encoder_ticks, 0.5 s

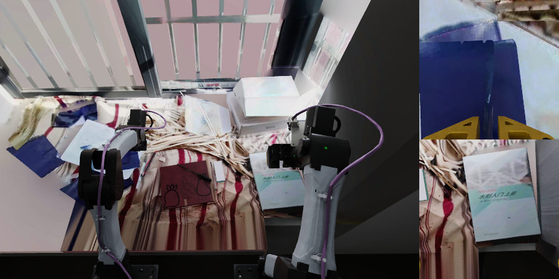R joints -14 76 97 -84 -5 -12, 269 -280 316, 46 -2 -89, -2 -100 2, 93. L joints -2 124 89 -31 -24 -1, 494 283 48, 37 40 -84, 15 -92 -37, 8. Camera -95 -48 942, 57 0 -82, -1 -100 0
1894,2916,3152,1095,1992,1914,93,2027,3462,3061,1691,1771,2036,8

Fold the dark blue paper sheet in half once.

1894,2916,3152,1095,1992,1914,93,2008,3474,3073,1681,1765,2016,0
